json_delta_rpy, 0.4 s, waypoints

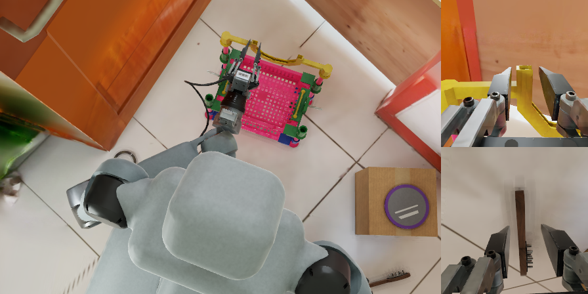R 20 -487 55, 27 -35 -90, 79 61 1, 33. L 504 96 376, 100 5 3, 5 -100 -1, 27. Camera 1 -3 1792, 15 6 -99, 37 -93 0

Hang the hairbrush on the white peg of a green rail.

{"right": {"position": {"x": 9.6, "y": -16.6, "z": -34.4}, "rotation": {"roll": -5.7, "pitch": -4.7, "yaw": 0.0}}, "left": {"position": {"x": -1.1, "y": -0.5, "z": -1.3}, "rotation": {"roll": -0.1, "pitch": 0.2, "yaw": 0.1}}}
